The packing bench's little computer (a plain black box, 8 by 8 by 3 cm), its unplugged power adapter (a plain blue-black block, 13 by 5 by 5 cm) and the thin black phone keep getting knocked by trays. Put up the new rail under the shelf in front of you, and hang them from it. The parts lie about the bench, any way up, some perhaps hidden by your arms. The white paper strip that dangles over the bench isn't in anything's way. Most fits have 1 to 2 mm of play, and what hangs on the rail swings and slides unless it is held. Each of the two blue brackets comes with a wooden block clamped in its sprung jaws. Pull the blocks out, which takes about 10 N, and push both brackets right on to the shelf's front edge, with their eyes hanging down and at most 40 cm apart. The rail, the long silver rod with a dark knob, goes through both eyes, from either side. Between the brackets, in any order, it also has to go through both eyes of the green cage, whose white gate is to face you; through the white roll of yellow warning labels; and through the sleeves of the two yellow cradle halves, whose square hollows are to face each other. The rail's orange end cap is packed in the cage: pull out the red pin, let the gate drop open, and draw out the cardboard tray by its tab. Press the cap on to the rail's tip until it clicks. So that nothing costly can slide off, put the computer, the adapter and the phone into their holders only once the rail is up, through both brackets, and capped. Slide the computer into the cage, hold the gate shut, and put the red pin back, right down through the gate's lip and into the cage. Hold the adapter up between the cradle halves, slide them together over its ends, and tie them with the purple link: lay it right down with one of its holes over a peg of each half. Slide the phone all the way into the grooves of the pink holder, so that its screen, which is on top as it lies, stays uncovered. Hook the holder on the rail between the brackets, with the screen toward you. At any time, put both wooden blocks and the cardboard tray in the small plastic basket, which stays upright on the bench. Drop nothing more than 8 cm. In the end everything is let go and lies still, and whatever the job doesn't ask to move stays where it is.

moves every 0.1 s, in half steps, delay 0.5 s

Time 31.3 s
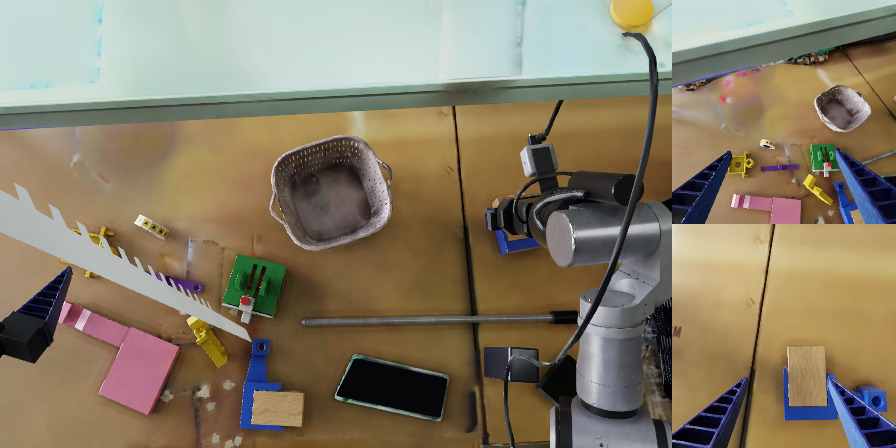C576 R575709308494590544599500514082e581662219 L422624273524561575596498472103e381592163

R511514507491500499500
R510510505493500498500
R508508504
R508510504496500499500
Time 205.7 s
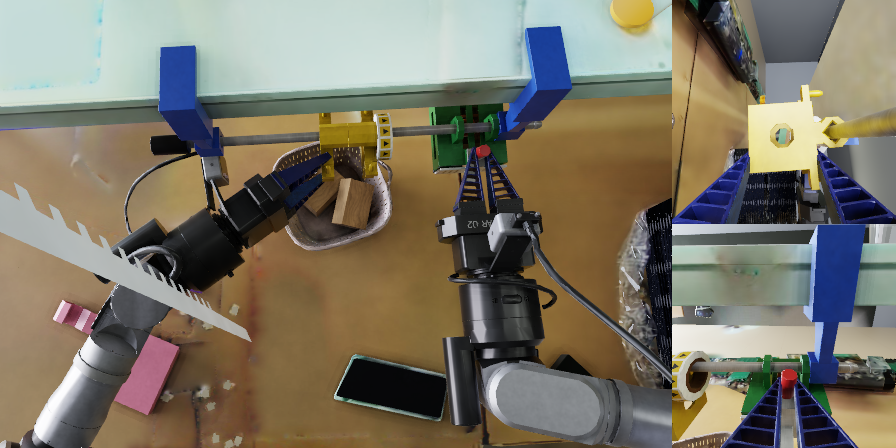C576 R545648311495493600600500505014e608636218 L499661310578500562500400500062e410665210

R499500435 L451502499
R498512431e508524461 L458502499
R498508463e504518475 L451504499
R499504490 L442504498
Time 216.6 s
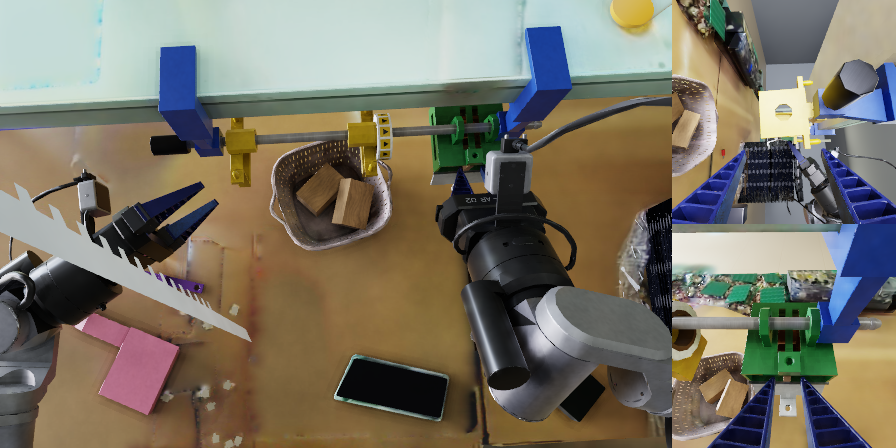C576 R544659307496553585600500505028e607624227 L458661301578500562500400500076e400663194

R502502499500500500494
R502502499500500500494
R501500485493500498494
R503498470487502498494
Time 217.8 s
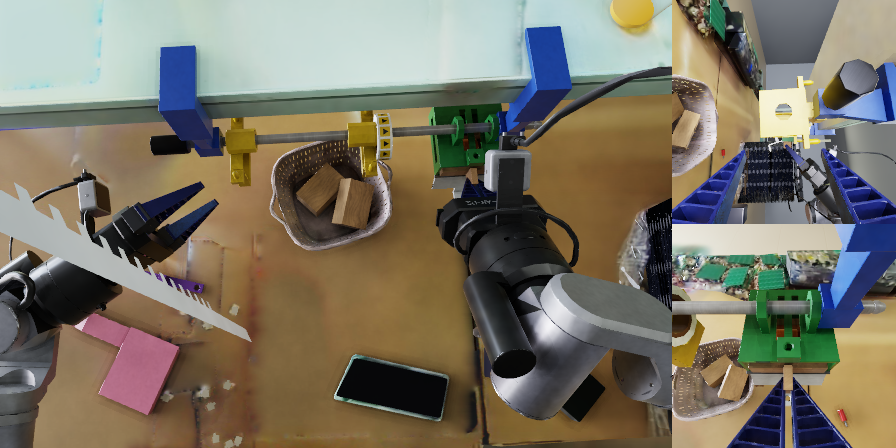C576 R545661303497563578600500504007e606621229 L458661301578500562500400500076e400663194

R502486474494500500494e506462498
R500490487e507464496
R503494489497500499494
R501496483496500499493
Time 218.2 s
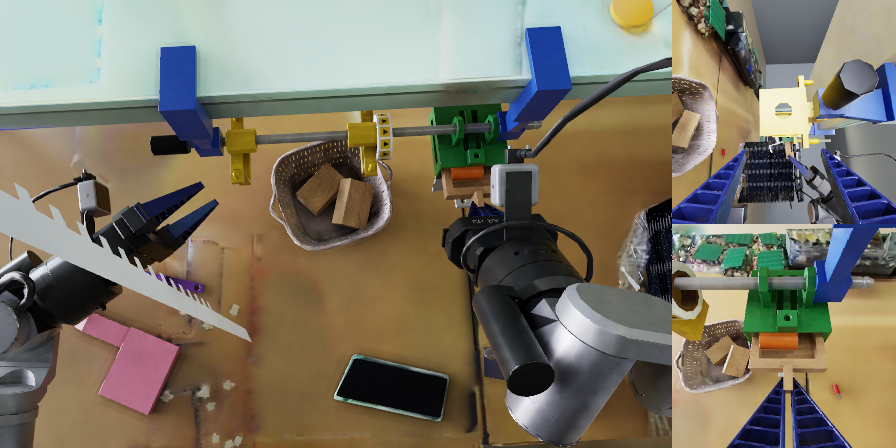C576 R545659294497571571600499504007e607618229 L458661301578500562500400500076e400663194

R502492487496500499493
R501492489e503472497
R501492491e504468494
R503496489497500499493
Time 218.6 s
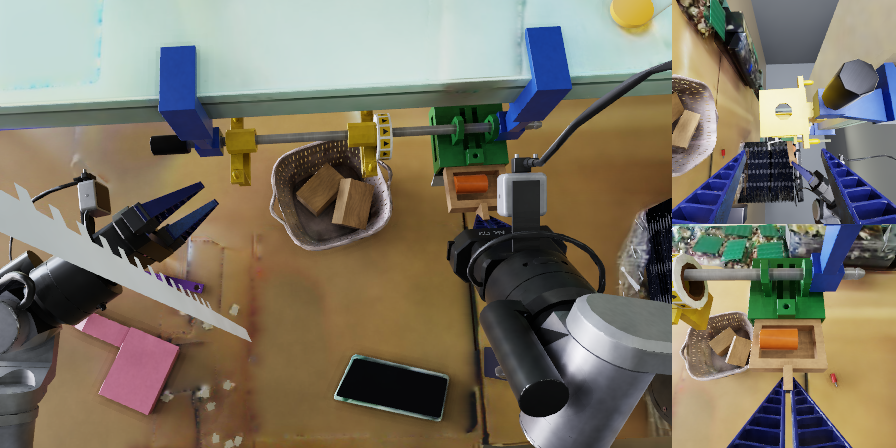C576 R546656290497573568600500504007e608613229 L458661301578500562500400500076e400663194

R501496489
R502496493497500499493
R501498497
Re503488497
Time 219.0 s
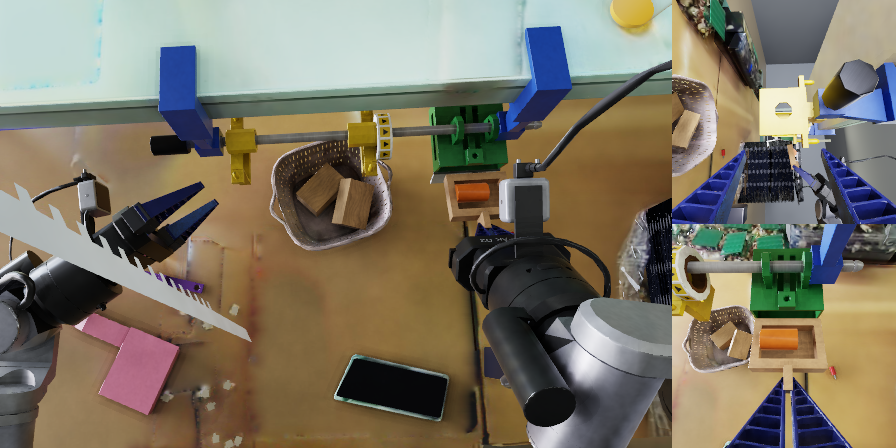C576 R546655287497575566600500504007e608609228 L458661301578500562500400500076e400663194

Re503488497
hold
hold
hold
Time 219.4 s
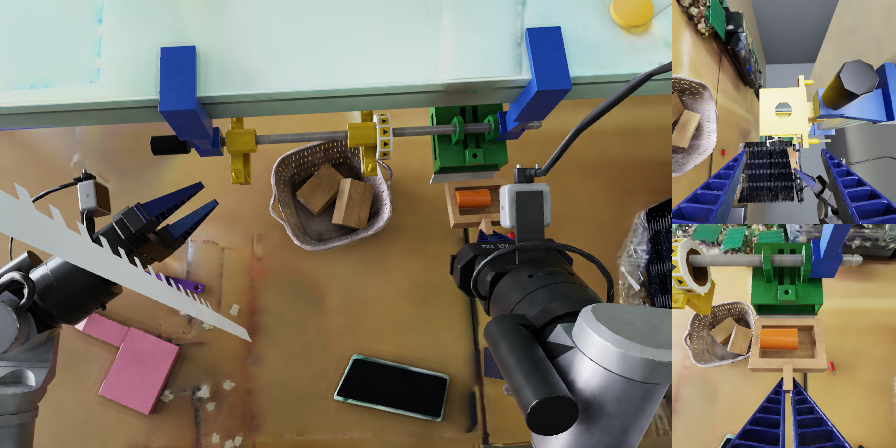C576 R546655285498576564600499505008e609607228 L458661301578500562500400500076e400663194

R478518492498486501493 L510512486487502504500
R455538485498472501493 L518524473473504509500
R463534485498478501493 L517518475481504506500
R463536483498478501493 L517520475481504506500
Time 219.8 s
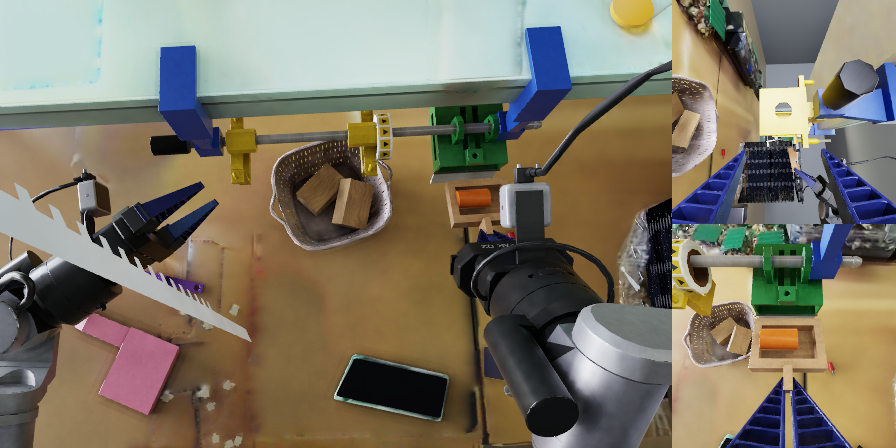C576 R546655285498576565600499505008e609606228 L458661301578500562500400500076e400662193

R452542482500470500493 L520528472472504509500
R462536481497478499493 L518518477482504508500
R466536480497478499493 L519518475482504508494
R457544478500468500493 L522528470472504509494
R470536480500478500493 L517518475481506506500
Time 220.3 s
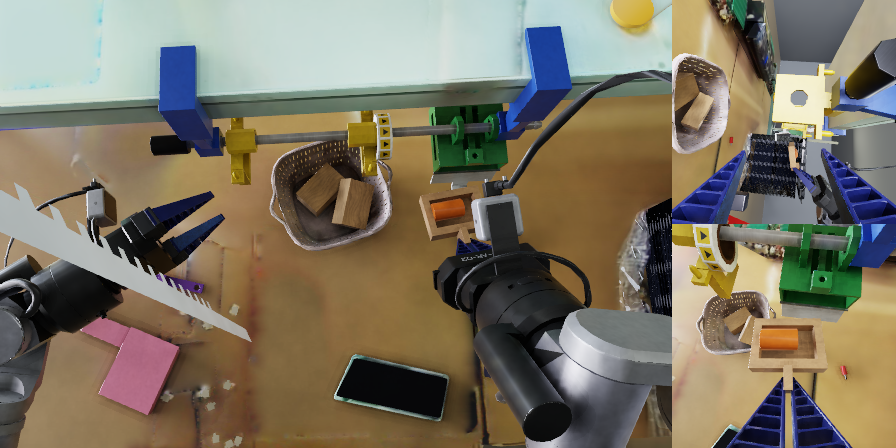C576 R539660283488577563598500520008e609609227 L461665297579512560504401515076e395658192

R474538479503478501493 L517518475481506506500
R464550474505468503493 L522528470469504508500
R481540475500480500493 L518516479481504506500
R485540475503480501493 L518516477484504508495
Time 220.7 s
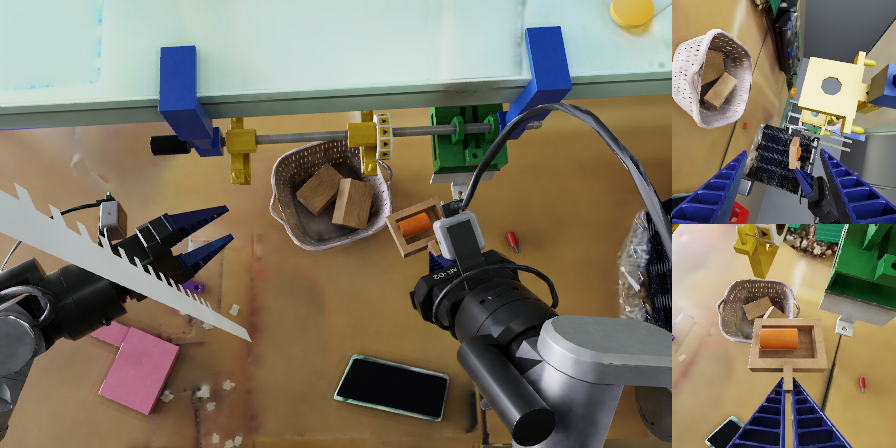C576 R530668280476577559592499539008e609613227 L464670291579528555510406532072e389651192

R478550472509468503493 L521528468472504509495
R491542472503480501493 L518516477483506506500
R489538474503482501493e509526472 L516516480481506506500
R478548472511470503493e511532463 L522526470470504510500
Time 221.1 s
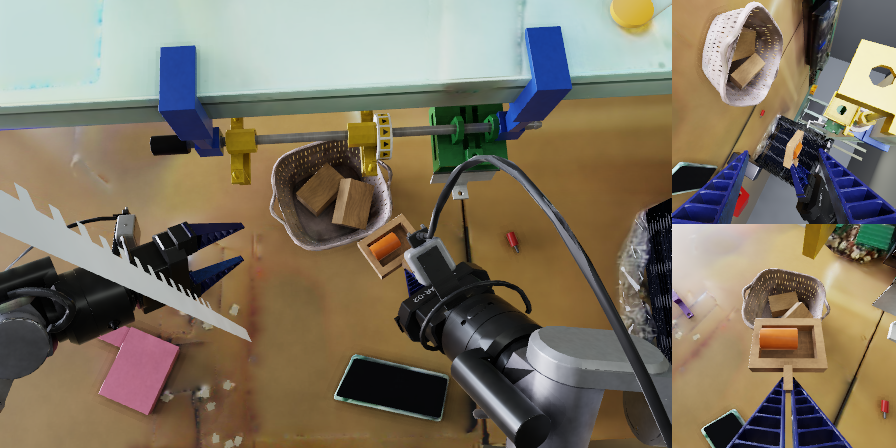C576 R524676276465575555584499555008e611618224 L468675286579541546516414548070e384644195

R488538477505482503493 L513518481484504508500
R486540477504484501493 L516516478483504506495
R469546477513474502493 L520526470472504509495
R477540476507482502493 L515518480481504506500
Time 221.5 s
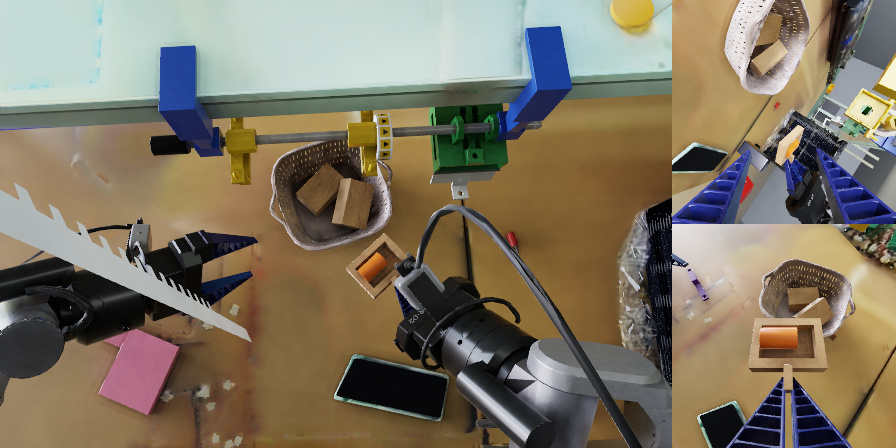C576 R521684272456573552575498566008e613621219 L471678282578550538521422558066e383640199

R472534480509486503493 L511516484483504506500
R454538482516480503493 L516524473475504508500
R461538477509482503493 L516518480481504506500
R466532486511486503493 L513516483483502506495
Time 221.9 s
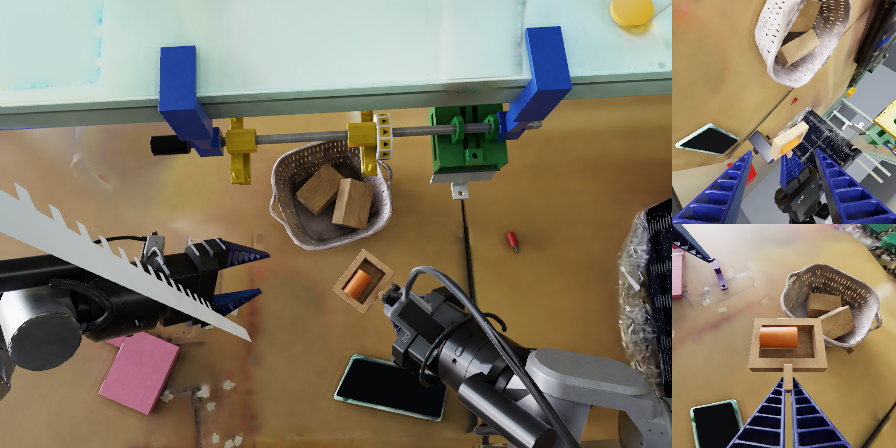C576 R516692267444567549560492580008e614627214 L475684275575561525527437573062e383637205

R465530489513486502493 L511518484481502506495
R465528484509488501493 L512516485483502506500
R473522490509490501493 L511512488487502504500
R480514492506494500493 L506508492492502503500
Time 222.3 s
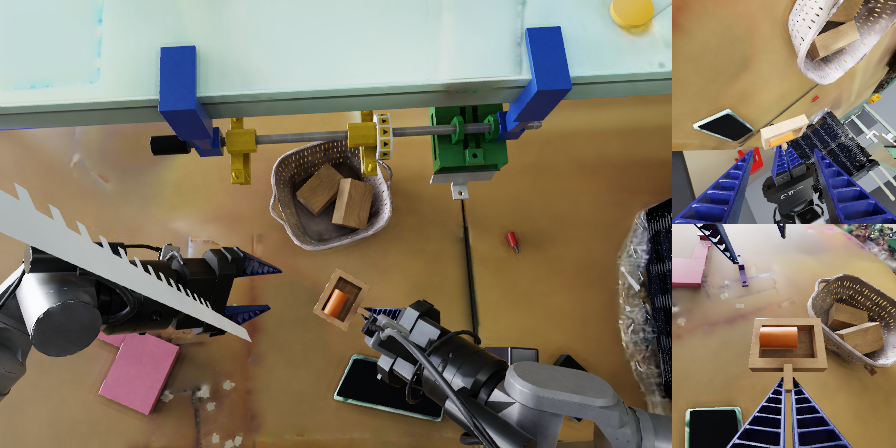C576 R509699263437562546548485586008e612636211 L478688270572568512533450580061e385637212

R494508496 L506510492491502503500
L509512489489500504500
L509510491488500502500
L506508492491502503500
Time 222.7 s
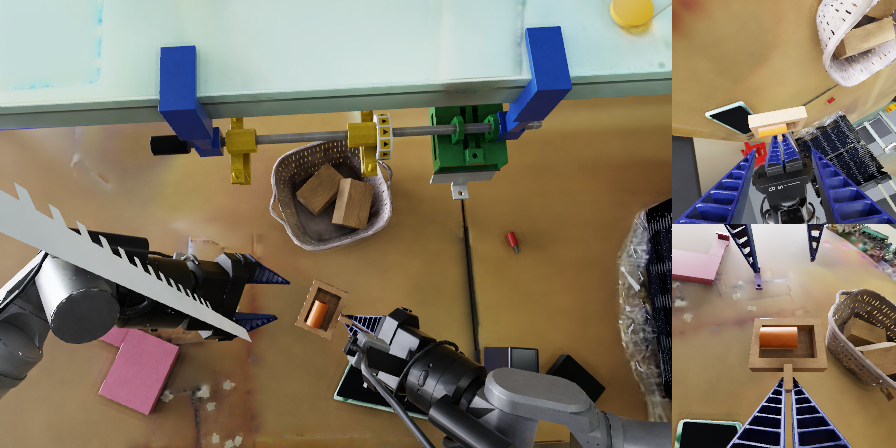C576 R502705261431557545540478589008e609642210 L480691267570572503536462585057e388638216

L506506494492502503500
L506506494494500502500
L504508494494500502500
L504506494494502502500
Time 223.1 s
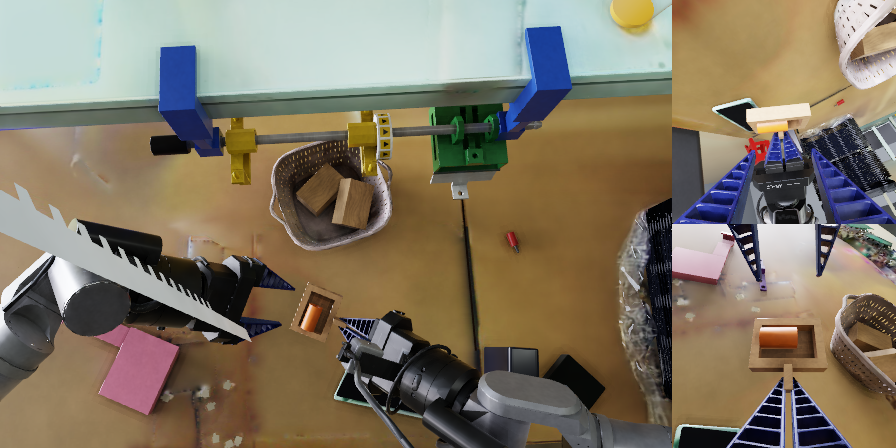C576 R500706260431556545539476589008e608645209 L481693264568573497538469587057e389638219

L505504496494500502500
L504502499
hold
hold
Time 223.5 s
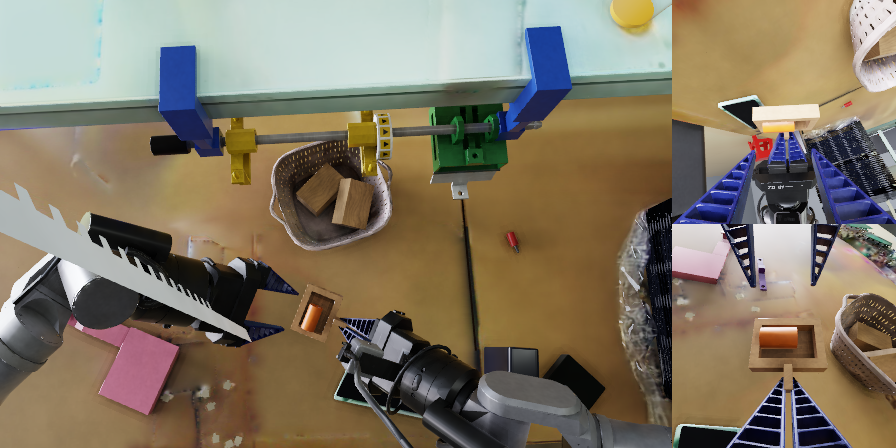C576 R500706260431556545539476589008e608645209 L482694263567574492539475589057e391639221

hold
L520524497499500498500
L540544495501498496500
L528530495
